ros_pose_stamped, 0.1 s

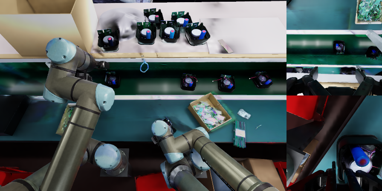R 162 -112 49, 19 -29 -94, 84 55 0, 15. L 373 282 447, 52 -3 -86, 3 100 -2, 88. Camera -126 37 1038, 50 2 -86, 2 -100 -2
right_pose: {position: {x: 0.1620, y: -0.1118, z: 0.0489}, orientation: {x: 0.468, y: 0.866, z: -0.084, w: 0.154}}
right_gripper: {position: 0.0155}
left_pose: {position: {x: 0.3733, y: 0.2822, z: 0.4472}, orientation: {x: 0.013, y: 0.963, z: -0.013, w: 0.268}}
left_gripper: {position: 0.0876}

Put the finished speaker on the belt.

right_pose: {position: {x: 0.1620, y: -0.1118, z: 0.0447}, orientation: {x: 0.469, y: 0.866, z: -0.084, w: 0.154}}
right_gripper: {position: 0.0159}
left_pose: {position: {x: 0.3733, y: 0.2822, z: 0.4473}, orientation: {x: 0.013, y: 0.963, z: -0.013, w: 0.268}}
